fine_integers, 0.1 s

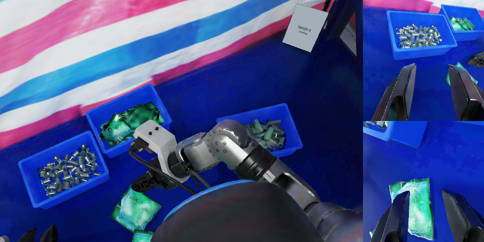R 258 48 32, 16 67 -73, 41 -71 -57, 33. L 215 220 128, 77 -40 -50, -24 -90 35, 34. Camera 57 49 768, 36 -15 -92, -38 -92 0
25798,4813,3236,-23820,-4432,-3873,3260,21495,22010,12812,24020,-804,12436,3379

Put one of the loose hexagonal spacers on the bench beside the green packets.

25596,4691,3040,-23810,-4343,-3734,3416,21490,22004,12813,24019,-782,12430,3441
